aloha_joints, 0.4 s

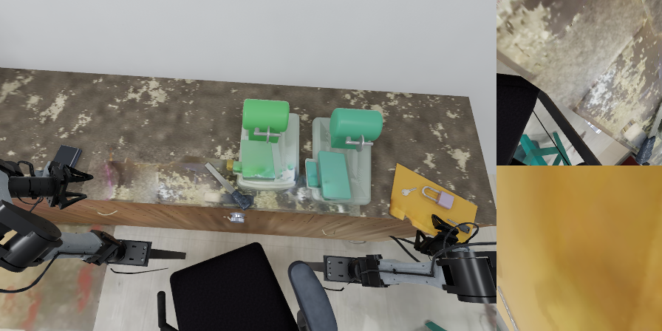R joints -84 104 35 -4 -54 28, 164 -660 9, 83 -8 -56, -54 19 -82, 83. L joints 53 87 64 -88 34 5, 183 485 151, 26 -58 -77, 73 -41 55, 70. Camera 5 -41 950, 34 2 -94, 7 -100 0
[0.919, 1.522, 1.122, -1.540, 0.593, 0.092, 0.72, -1.468, 1.819, 0.606, -0.065, -0.948, 0.490, 0.85]

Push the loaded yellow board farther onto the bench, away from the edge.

[0.919, 1.522, 1.122, -1.540, 0.593, 0.092, 0.72, -1.299, 1.695, 0.765, -0.351, -0.481, 0.602, 0.86]
